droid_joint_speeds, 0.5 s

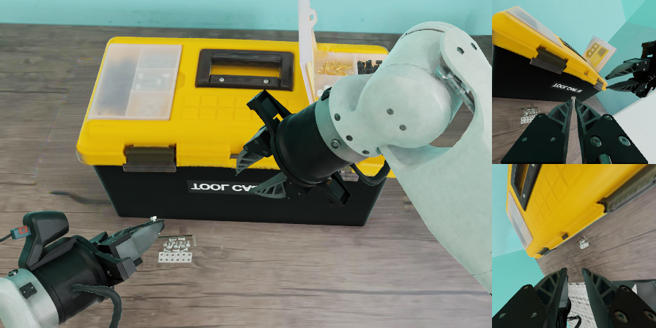R joints -32 -57 51 -84 165 21 -83, 523 -62 229, 24 57 -78, -50 -62 -61, 28. L joints 86 -66 -78 -109 -66 38 -1, 495 51 169, 69 -69 -22, -43 -64 64, 4. Camera 89 -51 784, 64 -1 -77, -2 -100 0

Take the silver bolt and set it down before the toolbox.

[0.29, 0.17, -0.25, 0.14, -0.06, 0.40, 0.03, 0.68, -0.13, 0.18, 0.15, 0.17, 0.29, -0.07, -0.11, 1.00]
